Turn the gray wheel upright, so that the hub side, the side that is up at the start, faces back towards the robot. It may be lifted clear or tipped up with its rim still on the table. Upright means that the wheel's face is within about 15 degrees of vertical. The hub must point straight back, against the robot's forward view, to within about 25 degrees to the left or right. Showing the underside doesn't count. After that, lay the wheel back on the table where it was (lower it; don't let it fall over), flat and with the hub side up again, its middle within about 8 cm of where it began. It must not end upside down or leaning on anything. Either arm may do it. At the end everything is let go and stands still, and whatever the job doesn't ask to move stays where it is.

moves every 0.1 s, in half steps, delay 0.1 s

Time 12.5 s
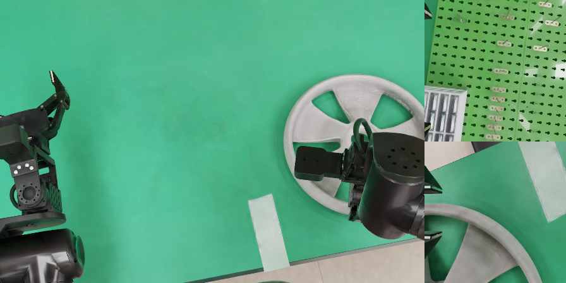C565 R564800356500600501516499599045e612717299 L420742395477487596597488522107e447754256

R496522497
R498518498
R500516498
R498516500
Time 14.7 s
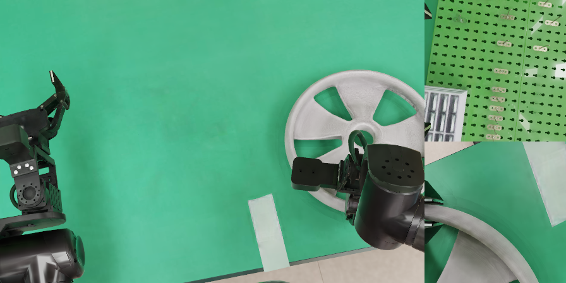C565 R563801356502599511514489598018e613719296 L420742395477487596597488522107e447754256

R489466514543490496490
R487464514547488497490
R481464515547488499490
R483466515547488499490
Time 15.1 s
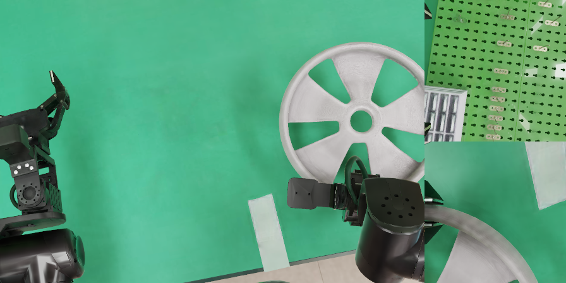C565 R561794361503590543506456590018e617720290 L420742395477487596597488522107e447754256

R478466518549488499490
R476466522549488499490
R471468525549488501490
R467470524548488503490
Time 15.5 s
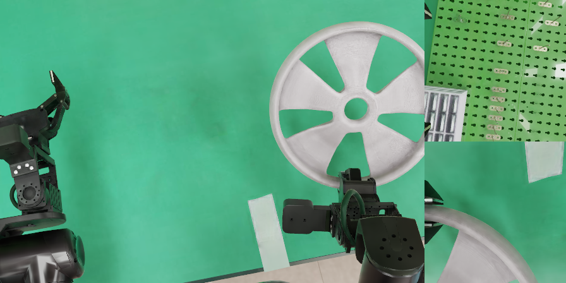C565 R557787366499568573498427568018e618724283 L420742395477487596597488522107e447754256

R466470528548490503490
R465468534550490503490
R460470539550488505490
R460470541550488507490
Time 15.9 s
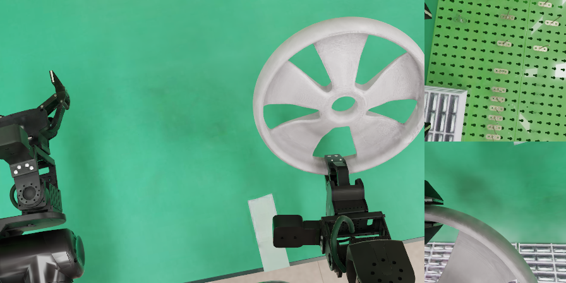C565 R550781374490537592495407537018e615730279 L420742395477487596597488522107e447754256

R459470545550490507490
R456468549549490509490
R462474542539492507490
R471476537531496506490
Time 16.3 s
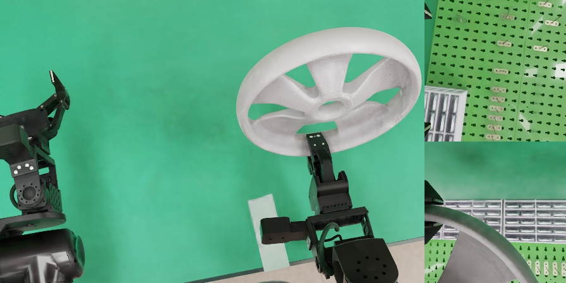C565 R542776382481505598498400504018e608736278 L420742395477487596597488522107e447754256

R480480523517498505490
R490484510506500503490
R497488506
R497488506
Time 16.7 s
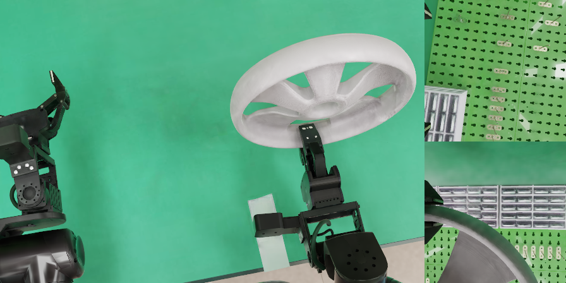C565 R540775385481498598500400498018e605739279 L420742395477487596597488522107e447754256

R497488504
R495488503
R495490503
R498492502
R500494502
hold
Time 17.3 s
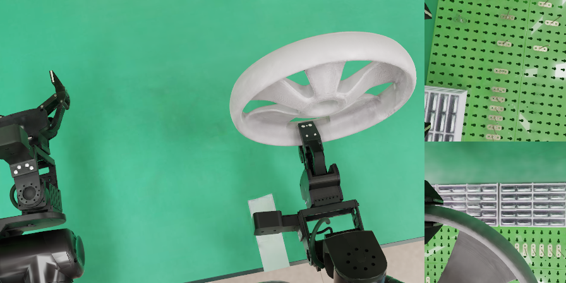C565 R539774385481497598501400497018e605738279 L420742395477487596597488522107e447754256

hold
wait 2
R510508488489502496490
R523514476477504494490
R532522457465506493490
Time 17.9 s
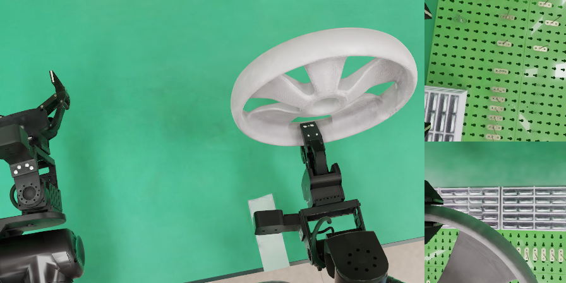C565 R543776382483509598498400509018e608736278 L420742395477487596597488522107e447754256

R542530449454508494490
R542532449450510493490
R541528453452510493490
R532524457454510496490
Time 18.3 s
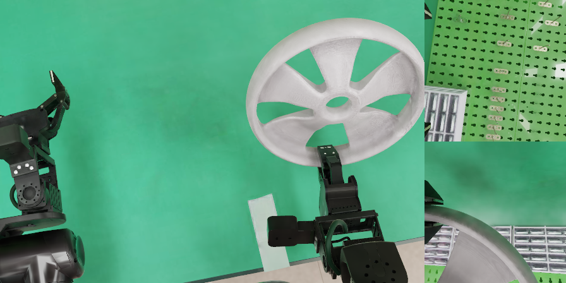C565 R550782373491541591496409540018e615730278 L420742395477487596597488522107e447754256

R534524461452510497490
R529524467452510497490
R529522473454510498490
R524522478455510500490
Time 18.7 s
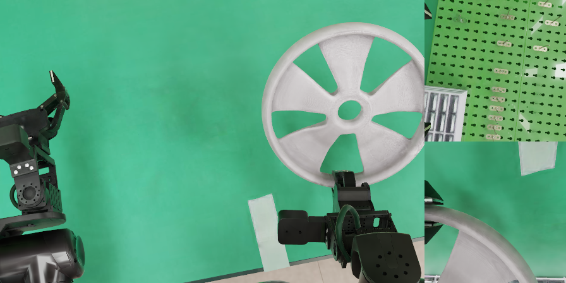C565 R557789364499572570498430572018e617725283 L420742395477487596597488522107e447754256

R526522480455512500490
R523522486455512500490
R521524488455510502490
R516526491455510504490
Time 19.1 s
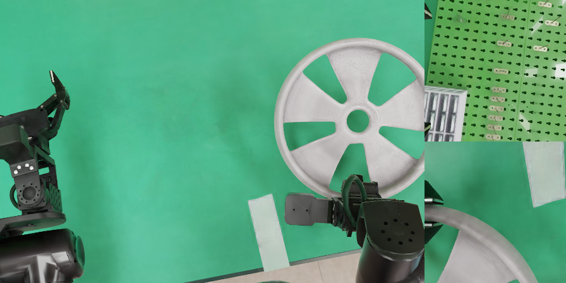C565 R561796358502592540505460592018e616721289 L420742395477487596597488522107e447754256

R513526494453512503490
R510524500461512503490
R506522503467508504490
R504524499473506503490
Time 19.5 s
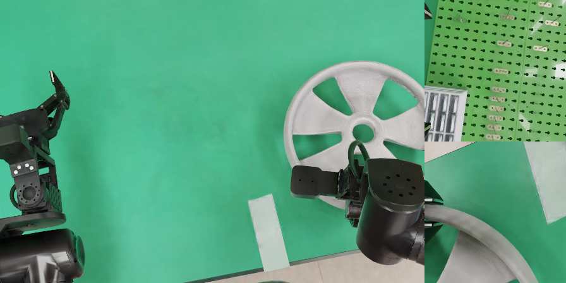C565 R563801356501600509513491599018e613720295 L420742395477487596597488522107e447754256

R504526501481506503490
R500520500489502502490
R500516498
R499510496
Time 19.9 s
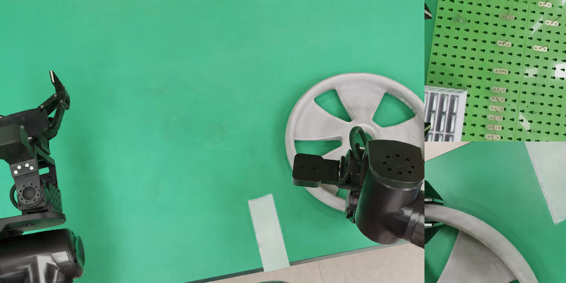C565 R564805357500600502515498599018e610720298 L420742395477487596597488522107e447754256

R499508494
R499506492
R501506492
R501506492
R501506492
R501506494
R501504494
R501504494496502499526
R501504494498502500526
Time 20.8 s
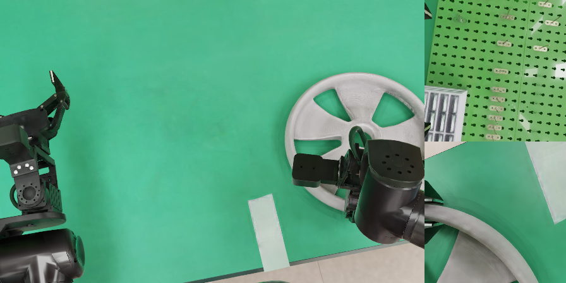C565 R564805356500600501515499599029e610720298 L420742395477487596597488522107e447754256

R498502498498500500522
R498498500500500500507
R500498502
hold
